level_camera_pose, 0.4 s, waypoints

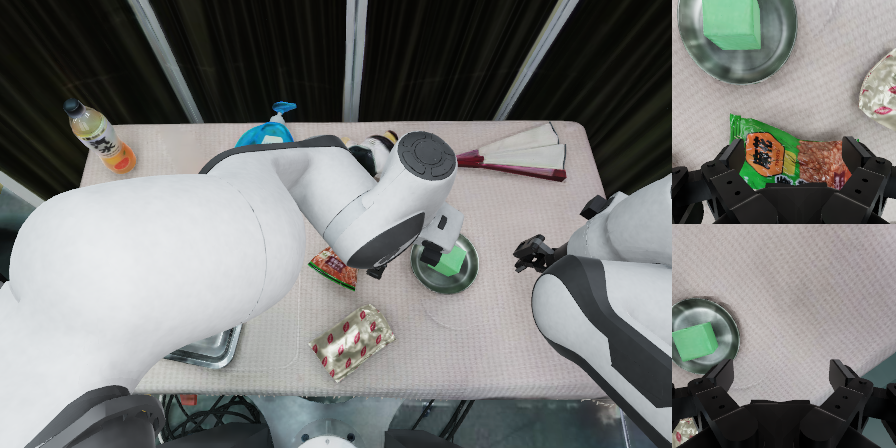R 345 679 160, 1 100 1, 77 0 -64, 85. L 97 745 244, -3 100 -1, -42 -2 -91, 85. Camera 849, 1 93 36, 100 -1 0
R586670290501600501577500436085 L524686311497600499458498409085

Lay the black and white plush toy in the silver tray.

R556674323500600500561500421085 L480681305500600500456500410085
